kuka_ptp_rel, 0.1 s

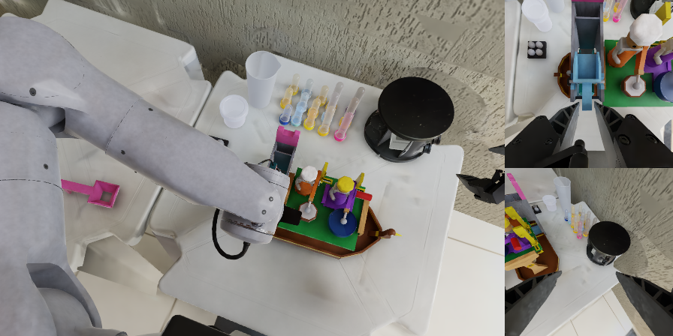R joints 40 -29 -69 -89 72 7 32, 498 -303 288, 45 42 -79, 81 -56 16, 82. L joints -5 -56 29 -127 -157 -13 69, 294 55 198, 25 1 -97, 4 -100 0, 23. Camera 100 12 897, 37 13 -92, 34 -94 0

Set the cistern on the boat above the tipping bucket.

R: GRIP(82.3)
L: PTP_REL {A1 -0.67, A2 0.31, A3 -0.70, A4 -0.81, A5 -0.90, A6 0.08, A7 0.81}
L: GRIP(28.7)
